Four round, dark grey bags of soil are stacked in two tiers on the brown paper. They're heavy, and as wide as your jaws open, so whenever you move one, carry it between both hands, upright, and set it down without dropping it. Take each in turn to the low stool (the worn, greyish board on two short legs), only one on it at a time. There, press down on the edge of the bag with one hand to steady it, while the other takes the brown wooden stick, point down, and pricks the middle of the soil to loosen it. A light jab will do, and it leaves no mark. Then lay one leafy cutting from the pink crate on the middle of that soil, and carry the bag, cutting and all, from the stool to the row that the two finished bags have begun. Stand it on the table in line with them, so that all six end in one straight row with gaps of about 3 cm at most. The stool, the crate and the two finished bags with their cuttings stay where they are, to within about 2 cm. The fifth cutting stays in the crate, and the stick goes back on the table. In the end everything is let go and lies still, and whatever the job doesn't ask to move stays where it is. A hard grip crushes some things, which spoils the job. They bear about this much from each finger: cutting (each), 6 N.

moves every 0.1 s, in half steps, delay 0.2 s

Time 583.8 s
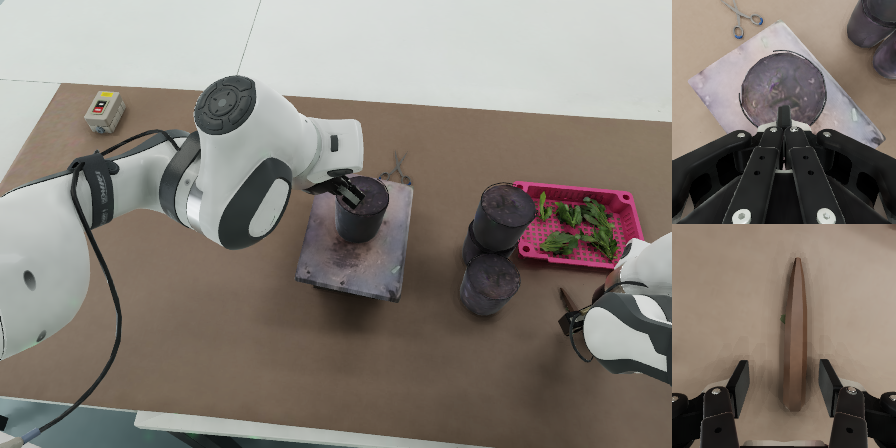C557 R610715330498600510597500524056e607578232 L505659370538586533565500424000e406579260

R514500505
R514500505
R512500505
R510500505
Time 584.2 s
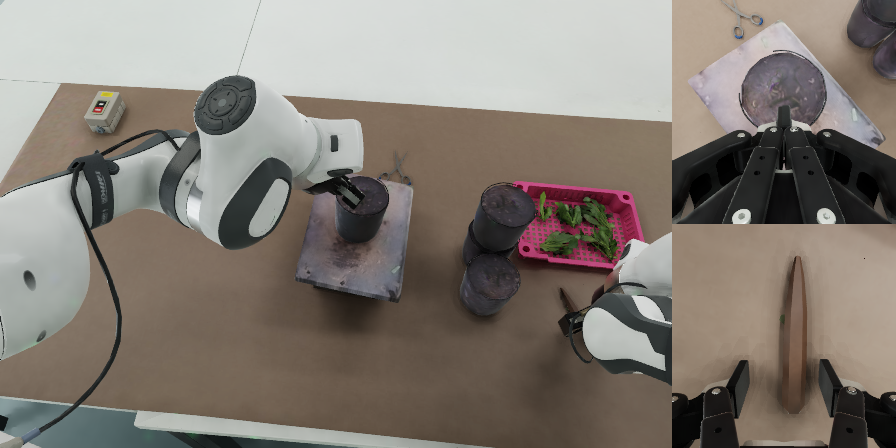C557 R611715330498600510597500525056e607578233 L505659370538586533565500424000e406579260

R506500504
R502498504
R500498504
hold
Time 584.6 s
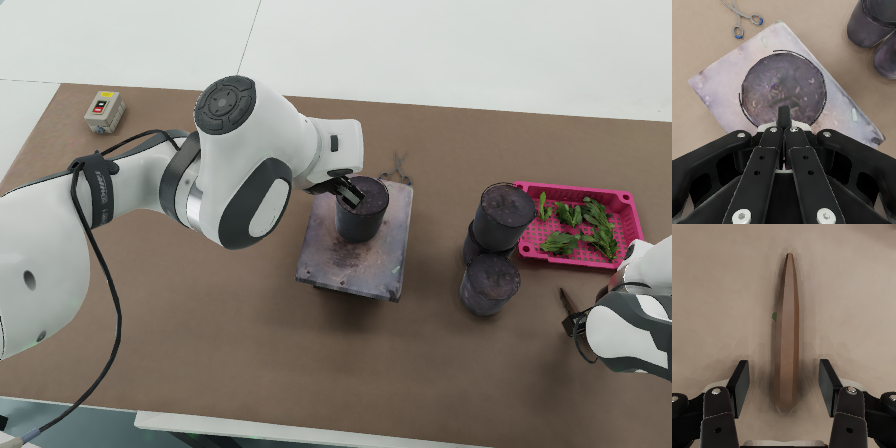C557 R612715330498600510597500526056e607578233 L505659370538586533565500424000e406579260

hold
hold
hold
hold
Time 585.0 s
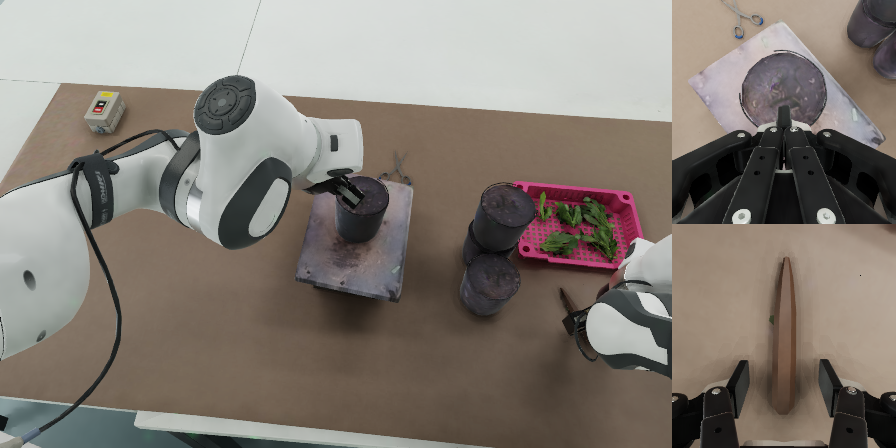C557 R612715331497599510597500525056e607578233 L505659370538586533565500424000e406579260

hold
hold
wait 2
R500500498500502500460
R500500498500502500460
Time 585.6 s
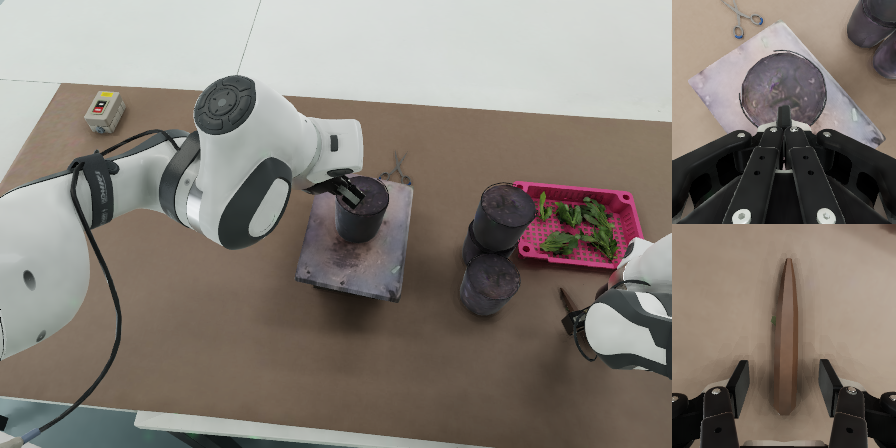C557 R612715331498599510597500526056e606578233 L505659370538586533565500424000e406579260

R500500498500502500460
R498500498500500500463
R498500498500500502480
R498500498500500502483
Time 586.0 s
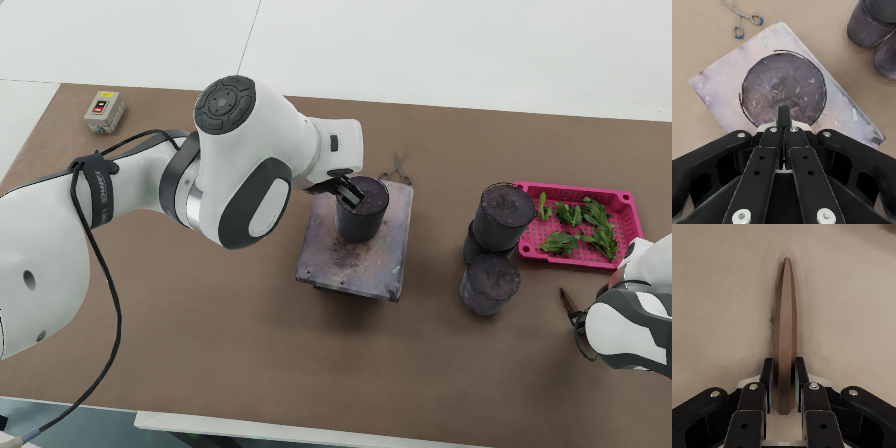C557 R612715331498599510597500525017e606578233 L505659370538586533565500424000e406579260

R498500498500500500483
R498500498500500500483
hold
hold
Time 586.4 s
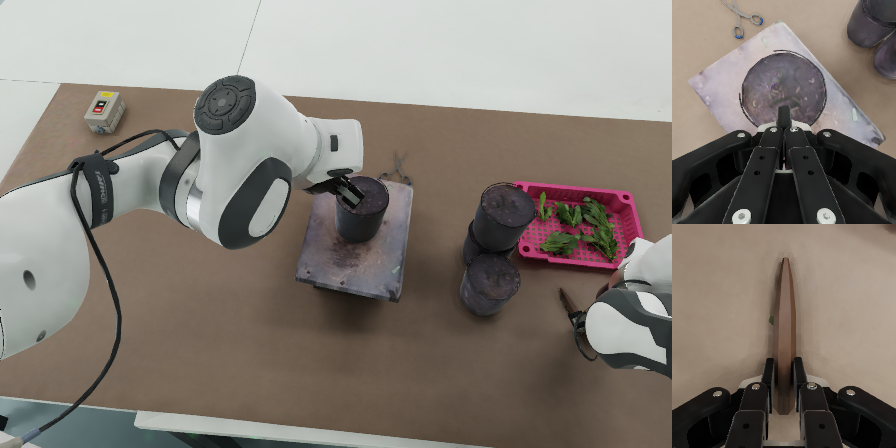C557 R612715331497599510597500525017e606578233 L505659370538586533565500424000e406579260

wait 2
R498474498
R498448498
R494420502496504500490
R492396508494510498490
R487384509492514496490
R492408508494514496490
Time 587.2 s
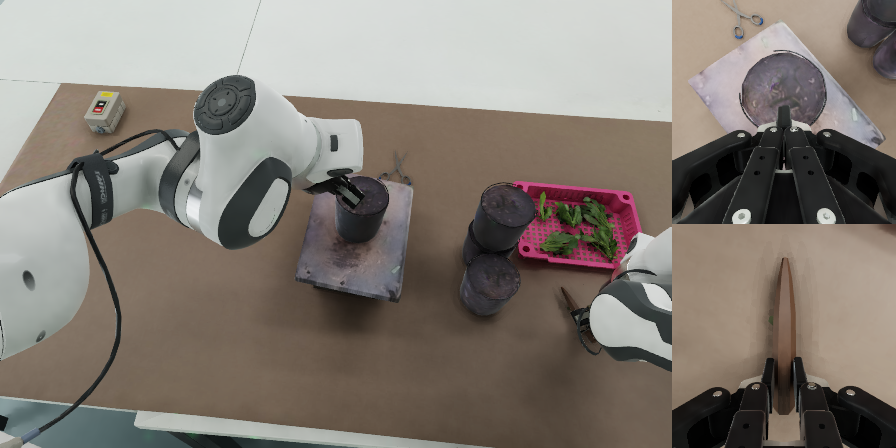C557 R611710330497600506597501525017e606578230 L505659370538586533565500424000e406579260

R492414508490516495490
R492416506484520495490
R489408509480524495490
R489422513486520495490
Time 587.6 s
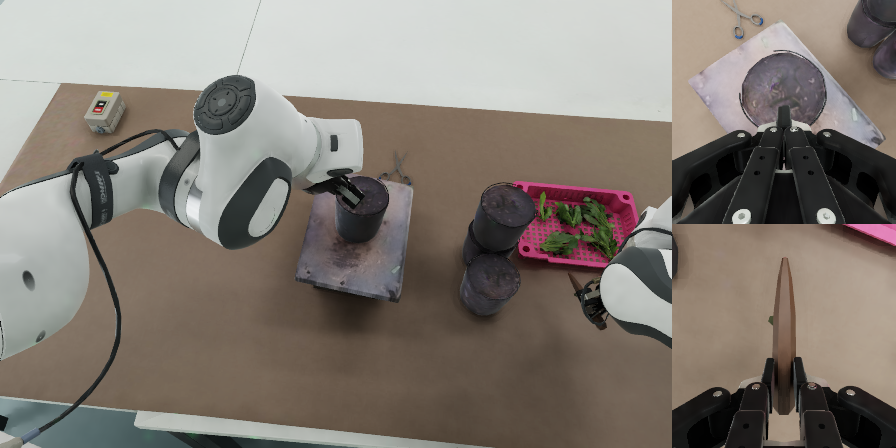C557 R609695331499600499598501518017e605580223 L505659370538586533565500424000e406579260

R487420517484520497490
R487420517482522497490
R485412519478526497490
R487430523482522497490
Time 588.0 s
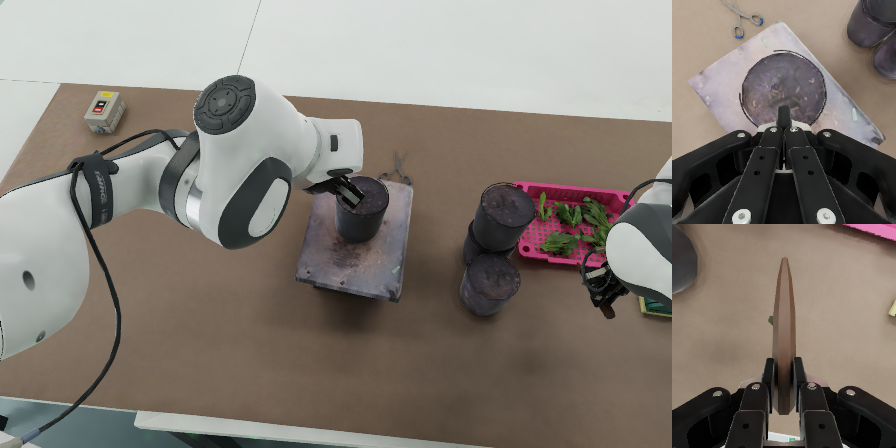C557 R607683331500600491599501511017e605580223 L505659370538586533565500424000e406579260

R485430525480522499490
R485430525478524501490
R483420527474526501490
R487434527480522499490
